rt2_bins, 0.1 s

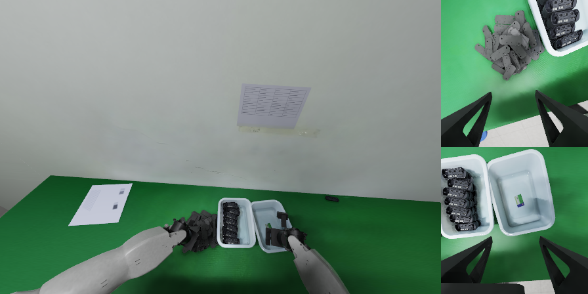R 414 -223 206, 36 -5 -93, -15 -99 0, 89. L 410 194 195, 21 -6 -98, -44 -90 -4, 79. Base. Camera 155 60 985, 76 -1 -65, 0 -100 2

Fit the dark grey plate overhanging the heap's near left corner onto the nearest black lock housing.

0 128 128 128 128 128 128 2 128 136 118 125 125 115 67 128 128 128
